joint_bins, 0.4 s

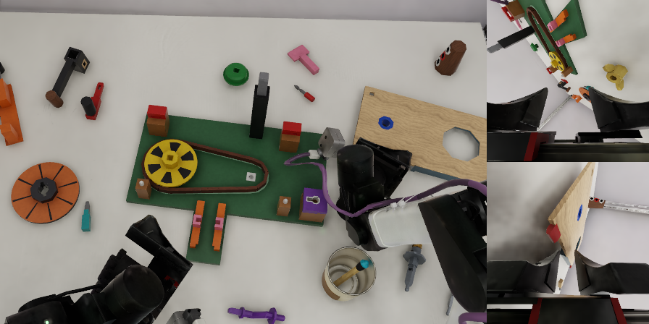R joints 20 112 40 37 45 -62, 407 -311 29, 78 -47 -41, 33 -25 91, 34. L joints -60 53 27 -22 -26 78, 216 148 108, 68 -30 -67, -50 48 -72, 91. Camera -12 22 863, 44 -4 -90, -1 -100 4

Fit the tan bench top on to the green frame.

128 128 128 128 128 128 90 128 128 128 128 128 128 255
